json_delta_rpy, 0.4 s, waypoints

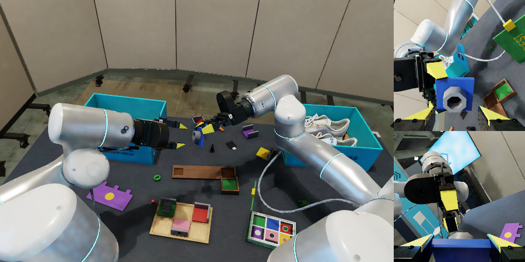R 702 11 309, -53 83 -15, 75 38 -54, 60. L 661 71 318, 44 -79 -42, -62 7 -78, 48. Camera 15 -3 911, 75 3 -66, 7 -100 4

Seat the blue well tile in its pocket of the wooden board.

{"right": {"position": {"x": -0.1, "y": 2.1, "z": -0.4}, "rotation": {"roll": 0.6, "pitch": 0.3, "yaw": 0.2}, "grip": 0.58}, "left": {"position": {"x": 19.9, "y": -33.9, "z": -16.8}, "grip": 0.57}}
